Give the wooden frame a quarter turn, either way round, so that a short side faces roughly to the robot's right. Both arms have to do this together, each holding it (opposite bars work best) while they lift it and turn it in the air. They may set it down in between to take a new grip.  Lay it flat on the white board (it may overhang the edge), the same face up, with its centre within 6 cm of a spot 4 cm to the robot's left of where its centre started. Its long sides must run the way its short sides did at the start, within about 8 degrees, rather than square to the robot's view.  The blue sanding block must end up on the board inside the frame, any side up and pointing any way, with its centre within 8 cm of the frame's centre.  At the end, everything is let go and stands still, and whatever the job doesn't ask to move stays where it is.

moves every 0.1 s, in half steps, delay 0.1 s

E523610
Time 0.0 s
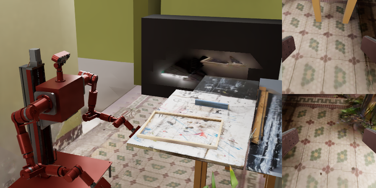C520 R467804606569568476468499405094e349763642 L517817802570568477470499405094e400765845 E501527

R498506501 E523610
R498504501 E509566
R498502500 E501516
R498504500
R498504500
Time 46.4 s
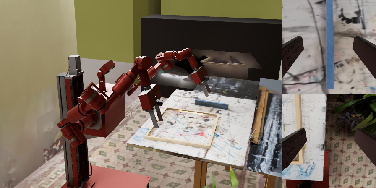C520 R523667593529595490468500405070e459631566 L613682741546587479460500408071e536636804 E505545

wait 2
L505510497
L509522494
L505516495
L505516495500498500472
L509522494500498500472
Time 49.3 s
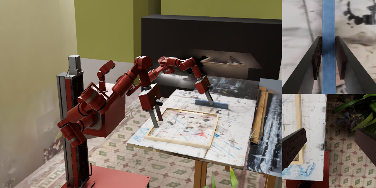C520 R523667593529595490468500405070e459631566 L619697738546587480461499408016e540642802 E505545

L500450500
L500446500
L500446498
L500470498
L498494499
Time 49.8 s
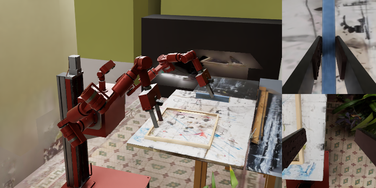C520 R523667593529595490468500405070e459631566 L620684738546586480461499408016e539638798 E505545

hold
hold
hold
L492494475500502498490e499496488
L468484411499512496490e495488454
L433476337499524496490e489480414
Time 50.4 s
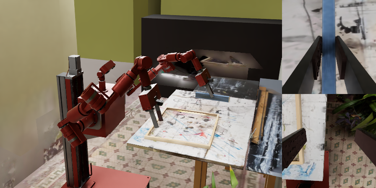C520 R523667593529595490468500405070e459631566 L616683730546586478457500410016e537637791 E505545

L394480285499532496490e480478383
L356496261501538498490e470482369
L329516272502538500490e460490370
L323532304503536503490e455498383
L348536356503528505490e461504409
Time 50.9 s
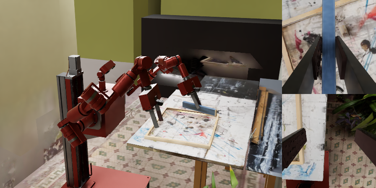C520 R523667593529595490468500405070e459631566 L577684671537586464430500429017e531633764 E505545

L404526419501516504490e475504447
L462512470500506500490e489502482
L493502496
hold
hold
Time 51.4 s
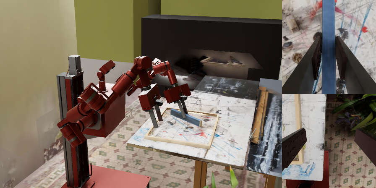C520 R523667593529595490467500405070e458631566 L565687661533586462425500434017e527634754 E505545

hold
L502508500
L501516498500502502490
L500518498
L500516500
L500516500
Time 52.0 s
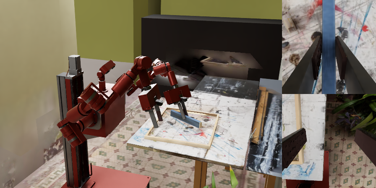C520 R523667593529595490467500405070e458631566 L565690660532587462424499435017e528635754 E505545

L500514500
L500512500
L500510500
L500510500
L500510500
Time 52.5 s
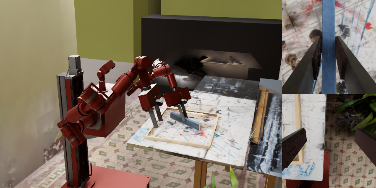C520 R523667593529595490467500405070e458631566 L565693660532587462424499435017e529635755 E505545

L500508502
L502508501
L502508500
L500506500
L500506500
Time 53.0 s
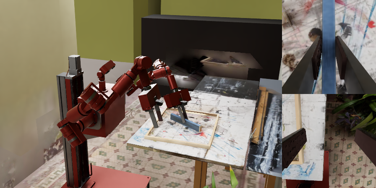C520 R523667593529595490467500405070e458631566 L565695660532587462424499435017e529636755 E505545

L500508500
L500508500
L500508500
L500506500
L500506500
